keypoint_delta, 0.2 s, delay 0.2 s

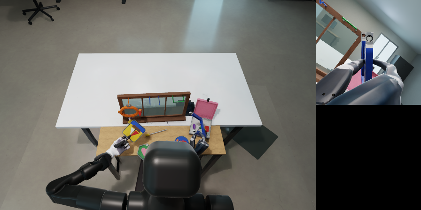R 244 982 470, -7 -32 95, 78 -60 -15, 13, tips 1 94 166, 1 131 180, -12 97 120, -32 101 120, -51 103 118. L -150 1021 466, 83 -44 35, 6 69 72, 3, tips -13 116 153, -13 149 158, 5 116 106, 20 117 104, 41 119 104. Camera 1200, 1 83 56, 100 -1 0

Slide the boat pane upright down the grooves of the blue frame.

R500500500510492498490507502t500499500i500500500 L532452532509478443506494443t500500500m500500500
